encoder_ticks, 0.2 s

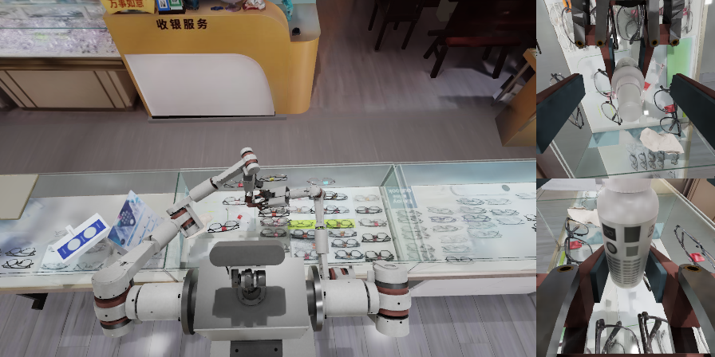R joints 122 -100 -87 -73 51 91 -74, 503 35 89, 11 87 -48, 99 -12 0, 31. L joints -141 -103 148 -82 -40 116 27, 502 28 145, 0 0 -100, -99 14 0, 77. Camera -165 -45 1338, 54 0 -84, -2 -100 -1
3435,914,1062,1217,2624,3082,1209,31,448,872,3731,1120,1593,3368,2359,77

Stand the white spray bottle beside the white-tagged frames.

3435,914,1062,1217,2624,3082,1209,0,435,867,3722,1118,1584,3382,2357,78
